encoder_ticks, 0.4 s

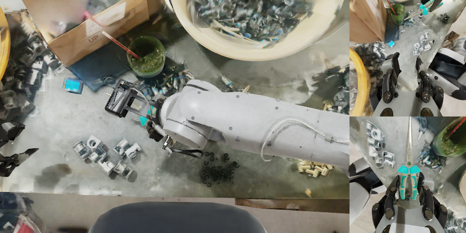R joints -1 -69 -13 -98 -8 13 57, 371 46 115, 13 32 -94, 92 -39 -1, 47. L joints 10 12 23 -115 42 -28 12, 301 306 160, 46 -68 -57, -82 -57 1, 39. Camera 193 -2 1144, 17 1 -98, 5 -100 0
2042,1261,1901,934,1952,2196,2696,47,2163,2180,2311,738,2527,1728,2189,39

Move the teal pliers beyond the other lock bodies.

1991,1014,1925,1279,1907,1917,2698,2,2163,2180,2311,738,2527,1728,2189,40
